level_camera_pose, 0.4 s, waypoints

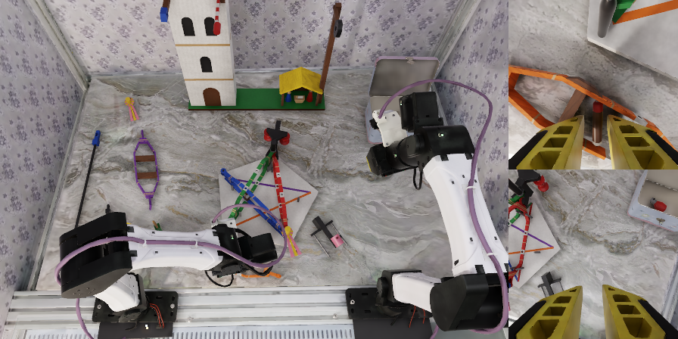R 274 737 430, -12 91 40, 95 0 30, 18. L -77 939 257, -6 97 25, 98 0 22, 20. Camera 953, -2 87 49, 100 2 0
R568684358488591540595500530018 L481735314494597525598500522020

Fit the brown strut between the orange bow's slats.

L481735314495597525598499522020
